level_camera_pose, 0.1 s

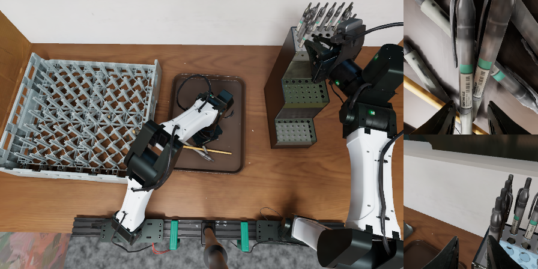R 262 494 409, -43 17 88, 90 1 44, 21. L -3 871 285, -12 99 -9, 86 15 48, 25. Camera 906, -1 94 34, 100 1 0
R566624352457517588590501544021 L499718321488599491586515548025

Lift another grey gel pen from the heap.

R566624352457517588590501544022 L499718321489599490587515548024
